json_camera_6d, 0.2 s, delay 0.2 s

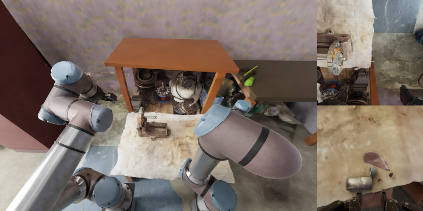R 468 210 925, -1 69 73, 32 -69 65, 34. L -289 -22 687, 0 26 97, -100 -1 1, 87. Camera 895, -1 -70 -71
{"right": {"position": [0.468, 0.210, 0.925], "rotation": [-0.948, -0.236, 0.213, 0.318, -0.686, 0.654], "gripper": 0.034}, "left": {"position": [-0.289, -0.022, 0.687], "rotation": [-0.011, 0.966, -0.259, -1.000, -0.009, 0.006], "gripper": 0.087}}

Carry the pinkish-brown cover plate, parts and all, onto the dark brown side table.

{"right": {"position": [0.525, 0.230, 0.912], "rotation": [-0.895, 0.227, -0.383, -0.406, -0.770, 0.492], "gripper": 0.034}, "left": {"position": [-0.289, -0.022, 0.687], "rotation": [-0.011, 0.966, -0.259, -1.000, -0.009, 0.005], "gripper": 0.088}}
